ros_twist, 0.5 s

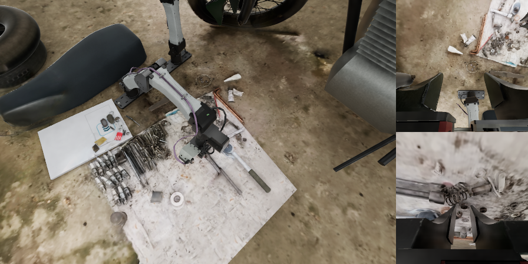R 480 -127 15, 1 -6 -100, -100 -3 -1, 28. L 281 209 362, 61 4 -79, 0 -100 -5, 87. Camera 667 -390 772, -30 34 -89, 74 67 0

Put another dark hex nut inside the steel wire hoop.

right_twist: {linear: {x: 0.000, y: 0.002, z: -0.001}, angular: {x: 0.00, y: 0.00, z: 0.00}}
right_gripper: {position: 0.029}
left_twist: {linear: {x: 0.000, y: 0.000, z: 0.000}, angular: {x: 0.00, y: 0.00, z: 0.00}}
left_gripper: {position: 0.087}
